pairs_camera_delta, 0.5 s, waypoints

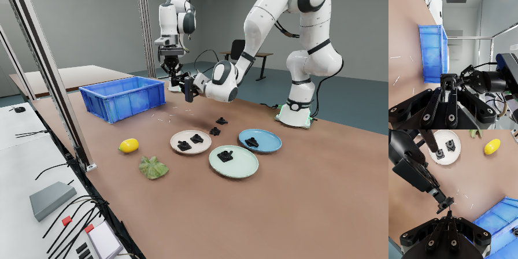R -127 -299 984, 0 87 49, -98 11 -19, 2. L -91 -268 951, -75 -32 58, 0 -87 -49, 18. Camera 479, 0 -87 -49

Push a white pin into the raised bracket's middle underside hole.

R: position x=+0 y=+1 z=+0 rotation rx=-0.2 ry=-23.2 rz=-13.2 grip=-2 | L: position x=+0 y=+0 z=+0 rotation rx=+0.1 ry=+0.1 rz=+0.0 grip=-18
